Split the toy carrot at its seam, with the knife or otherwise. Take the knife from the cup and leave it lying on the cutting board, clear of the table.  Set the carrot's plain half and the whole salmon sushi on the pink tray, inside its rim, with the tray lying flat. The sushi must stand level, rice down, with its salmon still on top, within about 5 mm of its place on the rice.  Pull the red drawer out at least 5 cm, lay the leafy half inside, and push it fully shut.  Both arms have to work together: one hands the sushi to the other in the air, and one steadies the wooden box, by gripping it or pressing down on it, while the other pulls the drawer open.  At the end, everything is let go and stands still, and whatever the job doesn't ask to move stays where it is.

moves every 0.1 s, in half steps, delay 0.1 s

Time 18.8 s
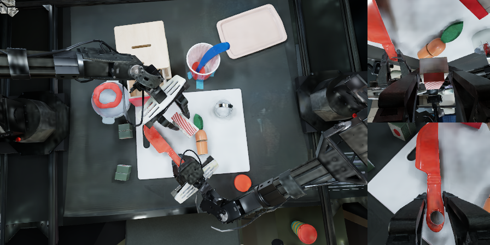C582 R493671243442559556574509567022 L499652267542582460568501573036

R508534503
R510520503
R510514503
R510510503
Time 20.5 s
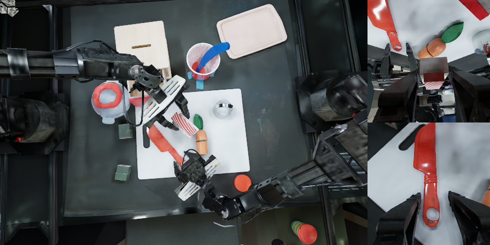C582 R496671243445562556574506566039 L498652267542582460568501573036

R538376507481502485511
R550376530478500474515
R557384552474498468509
R543402569476494472508
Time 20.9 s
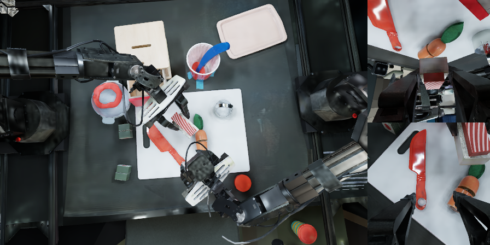C582 R506652246455576547574501568057 L498652267542582460568501573036

R529418574479490479500
R510444559487488487500
R499460546490488493500
R494476526496492500500
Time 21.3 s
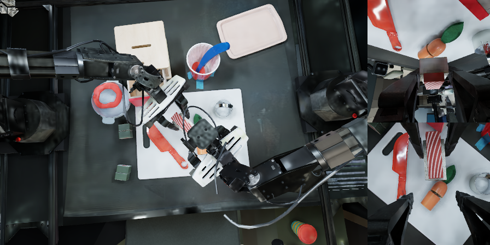C582 R510642257462585537569499572061 L498652267542582460568501573036

R493484512
R492488503
R492488501
R492488501
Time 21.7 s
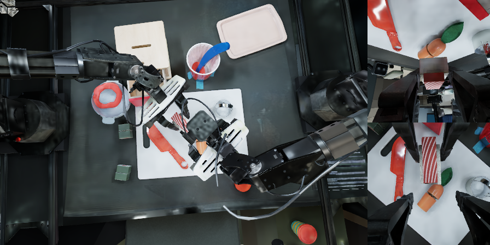C582 R510642258462585536568499573061 L498652267542582460568501573036

R492488501
R492490501
R494494502
R494494502
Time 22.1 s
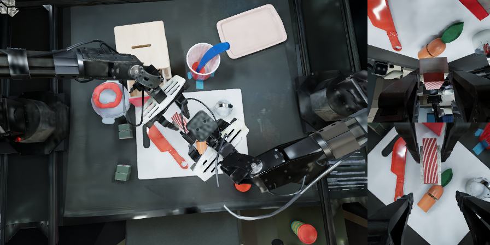C582 R510641258461585536568500574061 L498652267542582460568501573036

R496494502
R498496502
hold
hold
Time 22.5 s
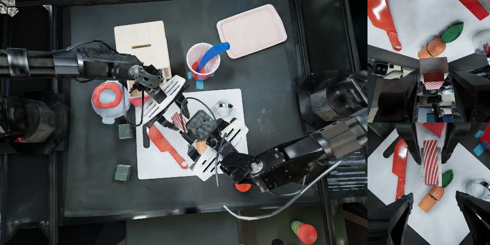C582 R509640258461585536568500574061 L498652267542582460568501573036

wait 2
R496510504
R489520507
R481540517
R474562522
R478572525504502494500
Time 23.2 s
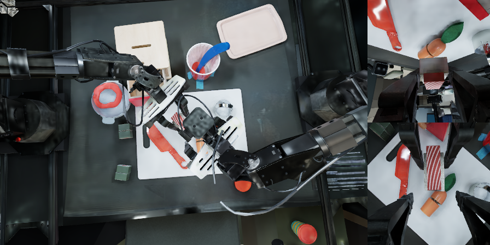C582 R505643260458584535567503574061 L498652267542582460568501573036

R484572525504502494500
R495558518504502494500
R499546510502500494500
R506534506502500494500
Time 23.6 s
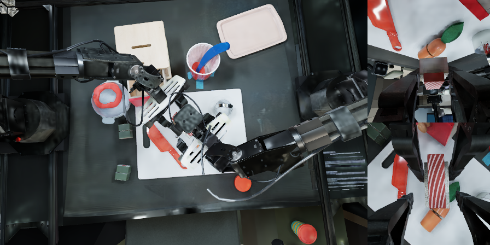C582 R502649263459584536568502574061 L498652267542582460568501573036

R508528505502500494500
R510526505502502494500
R510526505502502494500
R510526505502502494500
R510526503502502494500
